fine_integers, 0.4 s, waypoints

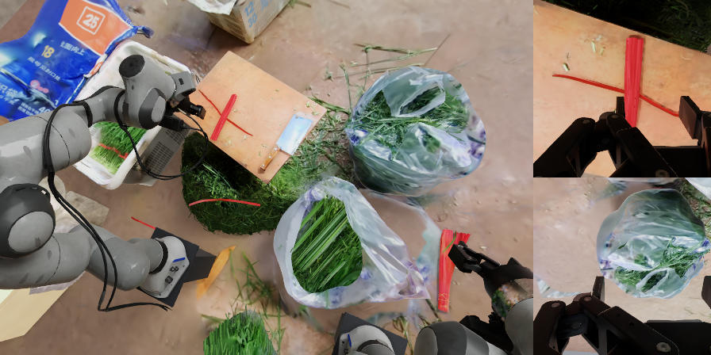R 344 -446 788, 48 -1 -88, 0 100 -1, 88. L 517 428 582, 14 0 -99, 0 100 0, 53. Camera 213 -133 1444, 19 25 -95, 37 -91 -17
34408,-44645,78764,-53,26390,-132,8760,51724,42761,58181,22,30009,0,5253

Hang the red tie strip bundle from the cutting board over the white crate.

34408,-44645,78763,-53,26390,-132,8760,55237,42303,53269,0,30800,19,5220
